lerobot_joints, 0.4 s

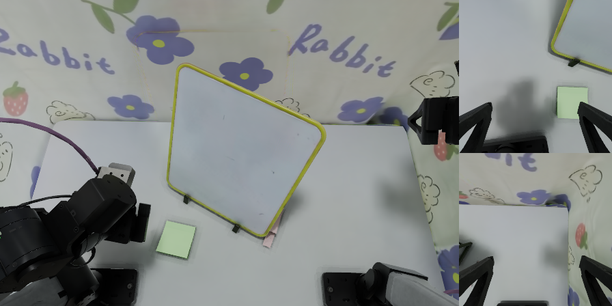R joints -12 74 91 -79 -5 -12, 276 -354 305, 48 -1 -88, 2 -100 2, 90. L joints -48 50 46 -68 -16 -36, 150 214 158, 41 -4 -91, -16 -99 -3, 90. Camera 48 -5 710, 38 1 -93, 2 -100 -1
{"right_j1.pos": -12.0, "right_j2.pos": 73.9, "right_j3.pos": 90.8, "right_j4.pos": -78.6, "right_j5.pos": -5.2, "right_j6.pos": -12.4, "right_grip.pos": 100, "left_j1.pos": -47.8, "left_j2.pos": 49.6, "left_j3.pos": 46.2, "left_j4.pos": -68.1, "left_j5.pos": -16.2, "left_j6.pos": -35.7, "left_grip.pos": 100}

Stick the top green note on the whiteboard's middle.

{"right_j1.pos": -12.0, "right_j2.pos": 73.9, "right_j3.pos": 90.8, "right_j4.pos": -78.6, "right_j5.pos": -5.2, "right_j6.pos": -12.4, "right_grip.pos": 100, "left_j1.pos": -67.9, "left_j2.pos": 52.5, "left_j3.pos": 38.1, "left_j4.pos": -62.8, "left_j5.pos": -22.8, "left_j6.pos": -56.7, "left_grip.pos": 100}
